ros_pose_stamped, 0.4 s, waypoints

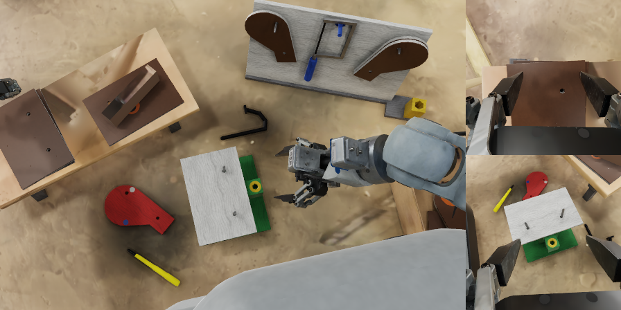R 263 -74 282, 17 59 -79, 96 -26 0, 80. L 571 463 188, 32 8 -95, 30 -95 2, 68. Camera 112 45 1191, 22 -5 -97, -21 -98 0
right_pose: {position: {x: 0.2633, y: -0.0741, z: 0.2816}, orientation: {x: -0.751, y: -0.574, z: -0.260, w: 0.197}}
right_gripper: {position: 0.0802}
left_pose: {position: {x: 0.5710, y: 0.4629, z: 0.1877}, orientation: {x: -0.974, y: -0.153, z: -0.165, w: 0.016}}
left_gripper: {position: 0.0685}

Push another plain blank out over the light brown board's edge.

right_pose: {position: {x: 0.2634, y: -0.0742, z: 0.2816}, orientation: {x: -0.754, y: -0.571, z: -0.258, w: 0.197}}
right_gripper: {position: 0.0799}
left_pose: {position: {x: 0.5893, y: 0.4890, z: 0.1345}, orientation: {x: -0.973, y: -0.163, z: -0.162, w: 0.026}}
left_gripper: {position: 0.0697}
